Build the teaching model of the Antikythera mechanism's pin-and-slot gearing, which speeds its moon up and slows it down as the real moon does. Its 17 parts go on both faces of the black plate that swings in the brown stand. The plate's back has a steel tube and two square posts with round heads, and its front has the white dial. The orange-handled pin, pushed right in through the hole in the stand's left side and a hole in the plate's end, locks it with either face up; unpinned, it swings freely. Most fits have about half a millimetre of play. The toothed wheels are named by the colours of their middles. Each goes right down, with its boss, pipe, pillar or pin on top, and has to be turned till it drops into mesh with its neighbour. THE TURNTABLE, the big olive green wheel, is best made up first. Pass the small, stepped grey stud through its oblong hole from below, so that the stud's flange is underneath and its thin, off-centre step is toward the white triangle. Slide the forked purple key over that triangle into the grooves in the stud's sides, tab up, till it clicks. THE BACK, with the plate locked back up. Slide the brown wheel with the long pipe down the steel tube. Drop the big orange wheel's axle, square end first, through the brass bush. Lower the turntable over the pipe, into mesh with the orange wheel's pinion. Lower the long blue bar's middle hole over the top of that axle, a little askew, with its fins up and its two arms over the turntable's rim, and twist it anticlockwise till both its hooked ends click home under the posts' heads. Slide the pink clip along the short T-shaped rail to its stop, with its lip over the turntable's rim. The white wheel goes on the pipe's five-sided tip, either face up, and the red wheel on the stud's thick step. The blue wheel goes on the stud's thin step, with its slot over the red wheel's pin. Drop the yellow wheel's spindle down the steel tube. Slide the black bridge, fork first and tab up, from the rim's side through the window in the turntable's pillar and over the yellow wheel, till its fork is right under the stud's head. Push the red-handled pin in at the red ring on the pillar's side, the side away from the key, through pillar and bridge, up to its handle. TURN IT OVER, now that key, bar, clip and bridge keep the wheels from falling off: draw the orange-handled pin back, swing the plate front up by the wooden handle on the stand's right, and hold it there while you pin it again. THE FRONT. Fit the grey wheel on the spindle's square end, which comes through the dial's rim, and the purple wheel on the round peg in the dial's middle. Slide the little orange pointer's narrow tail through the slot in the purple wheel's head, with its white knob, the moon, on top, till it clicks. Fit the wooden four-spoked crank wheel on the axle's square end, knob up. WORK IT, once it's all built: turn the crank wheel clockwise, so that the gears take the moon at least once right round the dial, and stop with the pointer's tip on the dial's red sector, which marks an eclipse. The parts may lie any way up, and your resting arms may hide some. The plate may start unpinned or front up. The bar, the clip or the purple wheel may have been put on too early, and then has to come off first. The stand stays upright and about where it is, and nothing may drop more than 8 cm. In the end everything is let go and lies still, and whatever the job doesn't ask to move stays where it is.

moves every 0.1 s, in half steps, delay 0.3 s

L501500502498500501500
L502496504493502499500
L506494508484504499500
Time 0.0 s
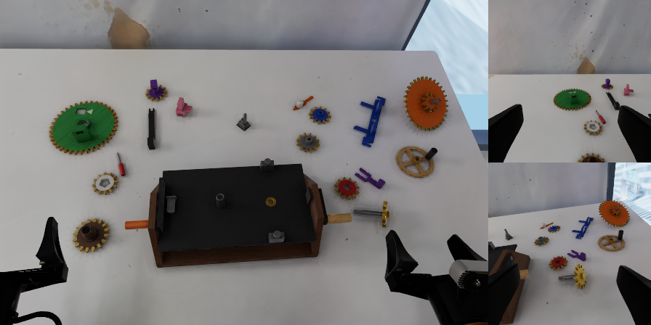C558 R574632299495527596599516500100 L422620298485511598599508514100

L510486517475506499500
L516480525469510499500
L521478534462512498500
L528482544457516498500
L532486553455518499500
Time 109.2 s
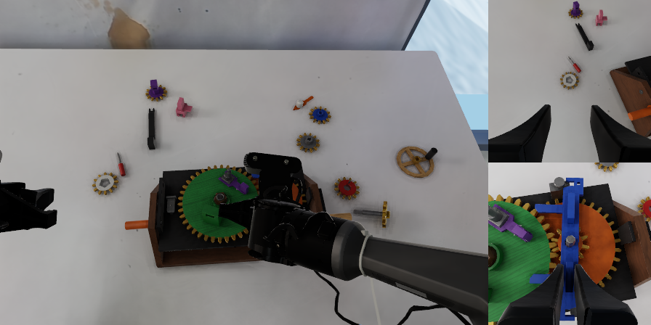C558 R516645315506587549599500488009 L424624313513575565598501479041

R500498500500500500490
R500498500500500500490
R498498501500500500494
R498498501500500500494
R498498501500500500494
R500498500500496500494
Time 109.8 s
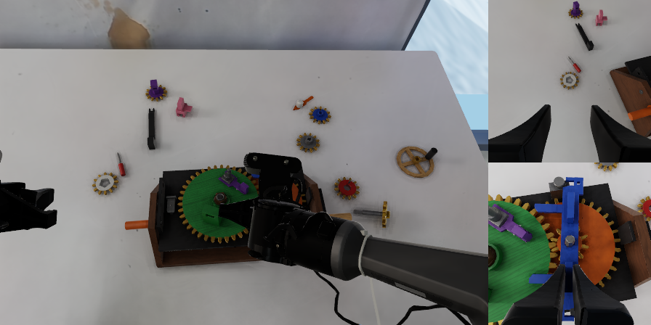C558 R516645316507587549599500488006 L424624313513575565598501479041

R503500501500490500494
R503500501500486500494
R504500498500484500494
R504500500500482500494
R504500500500482500494
R506500499501482502494
R505500497499482503494
R504500498499482503494
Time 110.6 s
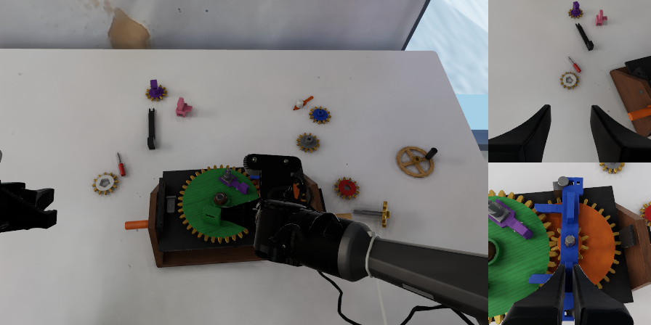C558 R517645316503587549600498497006 L424624313513575565598501479041

R504500500500482500494
R504500498500480500494
R504500500501480502494
R504500498501486502494
R502500499501490502494
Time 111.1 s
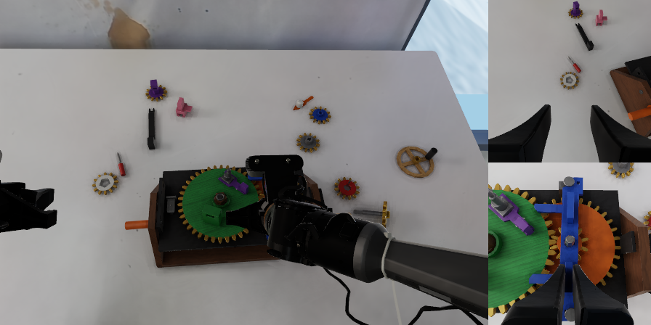C558 R518645315498587549600499506007 L424624313513575565598501479041

R502500499500490500494
R502500499502492499494
R502500499501490497494
R499500498501492497494
R500500500501492497494
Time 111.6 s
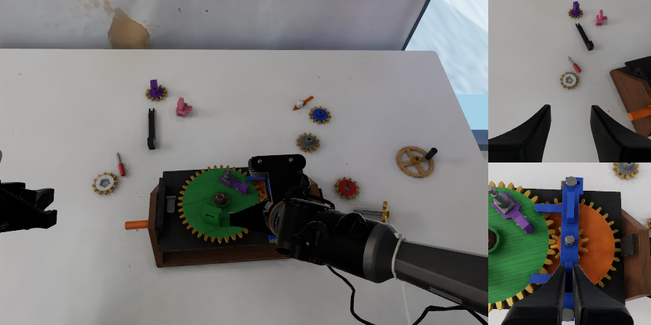C558 R518645316495587548600501508007 L424624313513575565598501479041

R500500500501494497494
R500500500501494497494
hold
hold
R502500499501496497514
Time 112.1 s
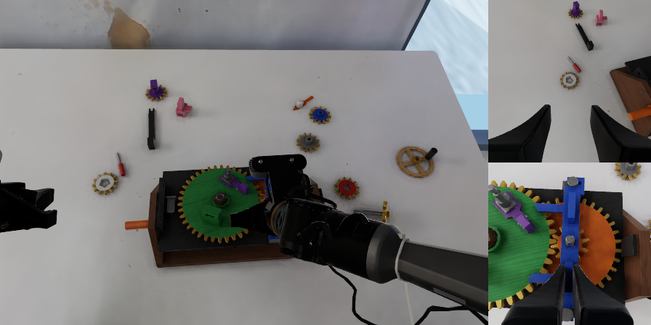C558 R518645316494587548599501510006 L424624313513575565598501479041

R502500499501496497513
R502500499500502500509
R498496501499512507500
R498496501499514507500
R499496503499514507500
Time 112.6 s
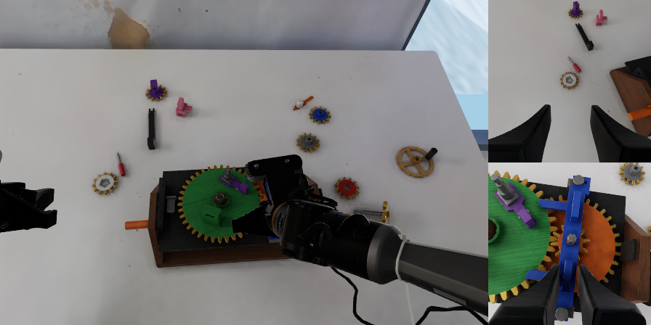C558 R519645315494587548598496518018 L424624313513575565598501479041

R498482496499514507500
R498466492498512505500
R499456489498510505500
R502454486497512504500
R503470488496508502500
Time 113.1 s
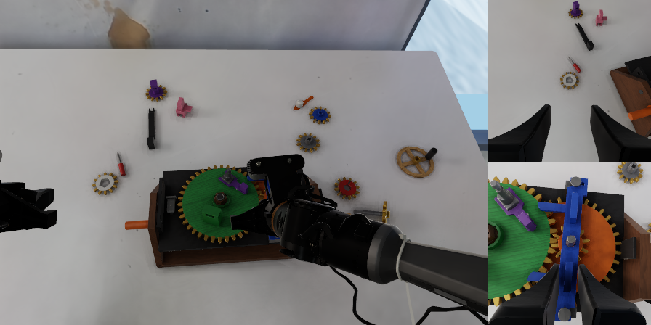C558 R518643315493587549599500513018 L424624313513575565598501479041

R503486492
R502496495
R503500496
R503500496
R503500496
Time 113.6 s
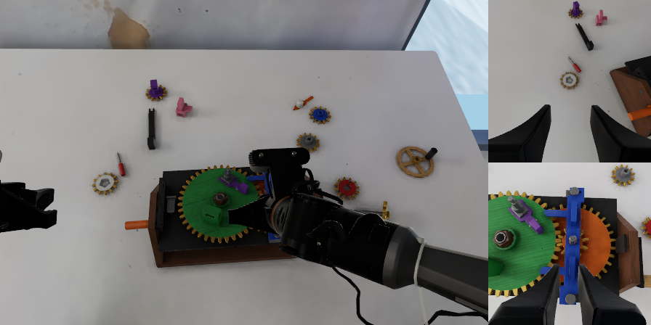C558 R517637314493587549600503509018 L424624313513575565598501479041

hold
hold
hold
hold
R537498509495500498522 L491498537494496501490
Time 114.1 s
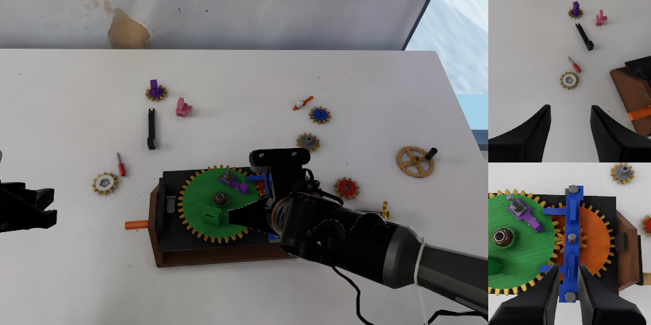C558 R518637313494587548600502508018 L424624313513575565598501479041

R575498518488500497522 L482494573489494501490
R600500519484498494510 L477492602490492502495
R604506513482498495500 L479494610491492504500
R602506505483496497500 L491504606491492504500
R602506500485494501500 L499504605494494505500
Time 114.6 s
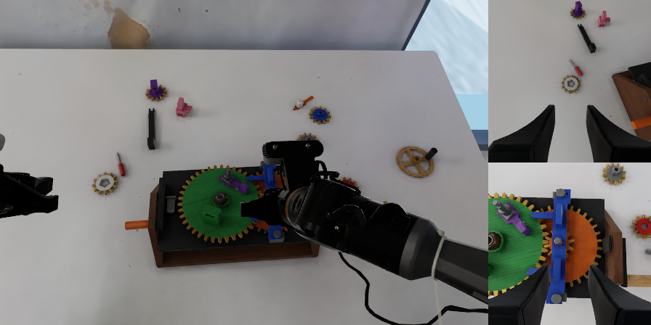C558 R527636316495589544600502508039 L423624322513578561598498482032

R598504496488492503500 L509508602496496506500
R594502493492492506500 L514512600498496505500
R584498491497492508500 L528518611503498505500
R574496489500492509500 L540524621503498505500
R566494489504492509500 L550528620504498505500
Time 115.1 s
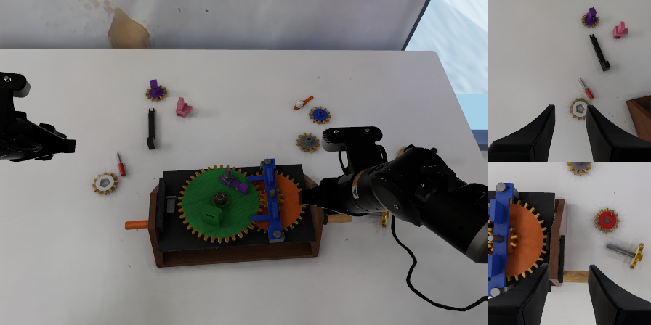C558 R549635317492593536599505510039 L424627345509582556599499485032

R561492489509492509500 L555530611506500504500
R557492489512492507500 L556528595508500503500
R552490489514492507500 L558526585508502503500
R550488489519494502500 L565528582508502503500
R551486491522494500500 L572532581510504502500
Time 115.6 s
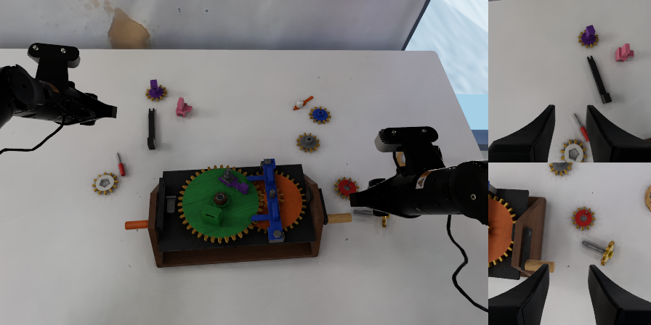C558 R562632316485590540598510515039 L433636365508582556599500486032

R552482493526496499500 L581536577509504500500
R551480496528496498500 L586538574511506499500
R545480496528498493500 L589536566511506499500
R540482496525498492500 L588536560511506499500
R531488496519500493500 L579528549510504498500
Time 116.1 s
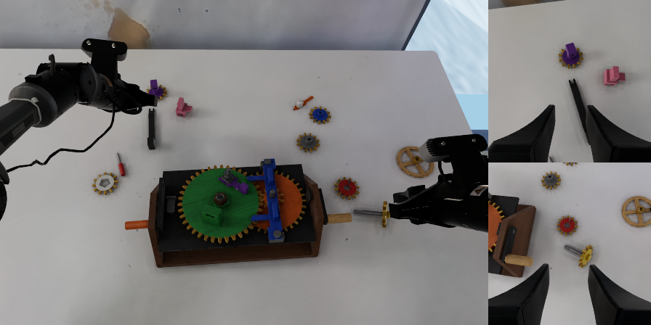C558 R573627314482582554598508520039 L448646380509581558599501484032

R523494498514500496500 L571524542510504498500
R511500499506500499500 L553512532510504498500
R504506498 L541502525509504500500
R501508497 L524492517507504501500
R501508497 L515486513507502501500
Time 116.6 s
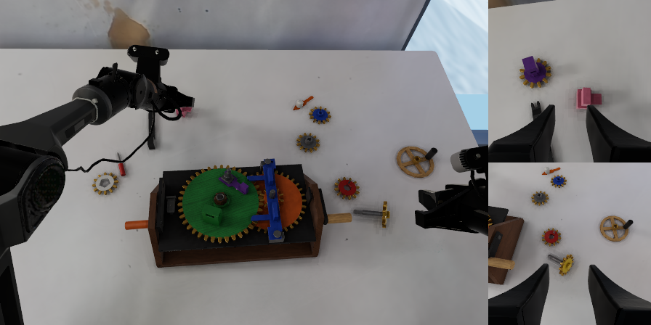C558 R580623314486575565598500522039 L463656388511579560598500482032

R499508498 L509484509506502499500
R499508498 L509484509506502499500
R499508498 L508486507505502502500
R500504500 L506486508
L507488506
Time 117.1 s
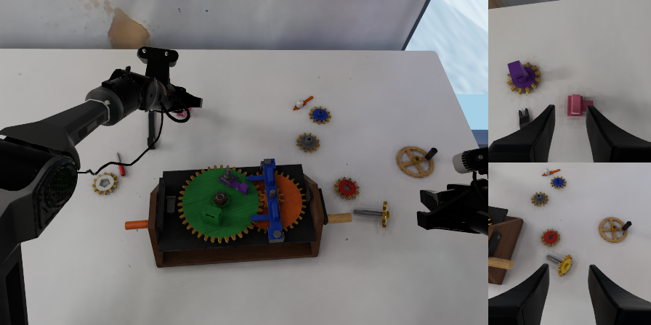C558 R580624314485575564597500522039 L465657390512579561598500481032

L504492505
L501494502
L501496502
hold
hold
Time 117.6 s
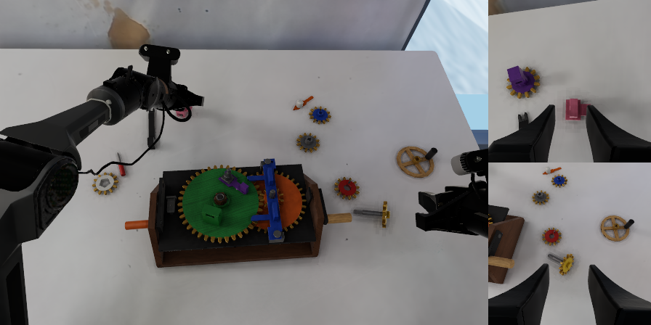C558 R580624314485575564597501522039 L465655390512578562598501481032

hold
hold
L505518506
L509536514504500503500
L510546517
L508548516
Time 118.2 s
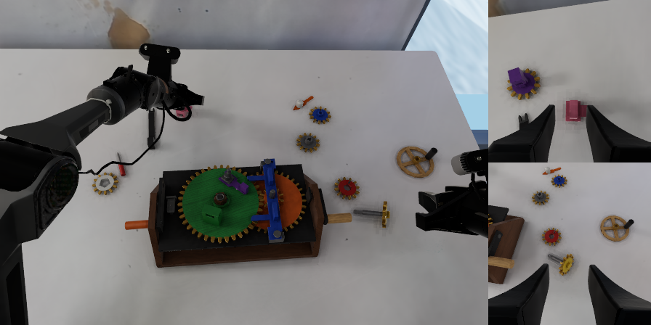C558 R580624314485575564598501522039 L466655391512577562598501481032

L503534512
L502520508
L500508504
L499504503
hold
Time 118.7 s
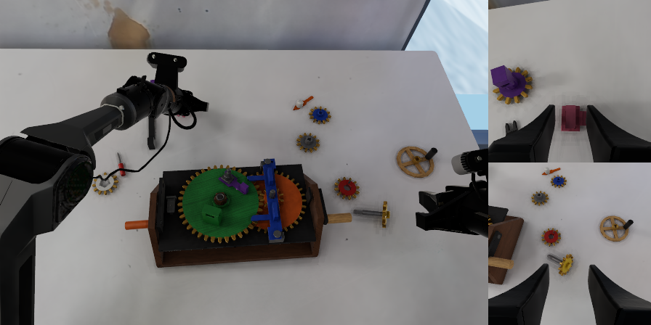C558 R580624314485575565598501522039 L467663393511577563598502481032

hold
L498504501500500500468
L498504501500500500468
L498504501498500501482
L497502499498500501491
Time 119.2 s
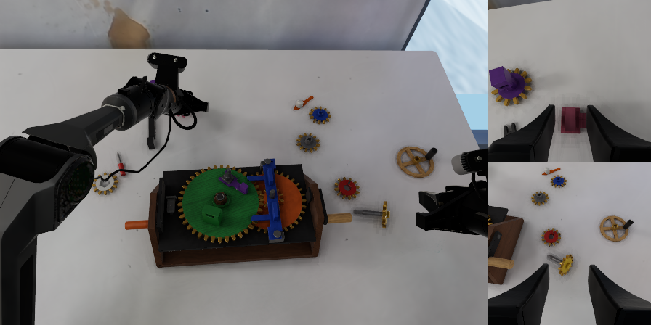C558 R580624314485575565598501522039 L467663394511576564598502481014

L497502499498500501491
L496502497498500501491
L498486496
L498468496
L498452496
